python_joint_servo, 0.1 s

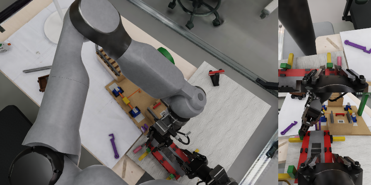R joints -72 62 14 118 -14 -27 -67, 294 13 53, 11 76 -64, 99 -15 0, 30. L joints 143 62 -83 -107 -11 -33 65, 231 104 71, -48 7 -87, 15 99 0, 25. Camera 91 35 1016, 29 24 -93, 64 -77 0
right.servo_j([-1.255, 1.087, 0.247, 2.068, -0.245, -0.471, -1.166])
right.gripper.move(0.030)
left.servo_j([2.495, 1.074, -1.453, -1.866, -0.200, -0.571, 1.138])
left.gripper.move(0.025)

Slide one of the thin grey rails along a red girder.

right.gripper.move(0.019)
left.servo_j([2.464, 1.067, -1.457, -1.867, -0.235, -0.588, 1.160])
left.gripper.move(0.024)
